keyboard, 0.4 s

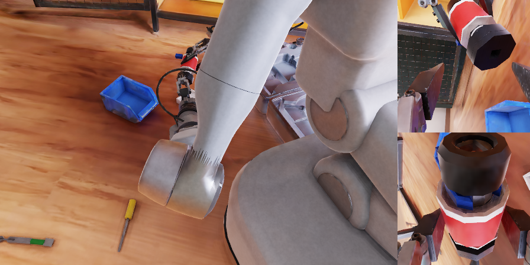R -36 694 909, -80 58 -14, 55 81 17, 52. L -48 689 820, -12 11 99, 18 98 -9, 66. Camera 867, 0 75 66, 100 0 0

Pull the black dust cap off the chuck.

R> a3 f10 s13 i14 q9 j1 x41 L> a1 r3 s11 k13 e4 l7 x1
